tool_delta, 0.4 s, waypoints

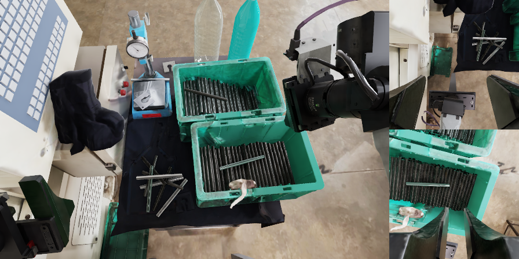R 209 420 231, -14 85 51, 95 -4 32, 21. L -237 355 41, -6 69 72, 100 -1 9, 87. Camera 706, 0 90 44, 100 0 0

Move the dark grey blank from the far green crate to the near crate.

R552466555518518468499 L510490483498515505500
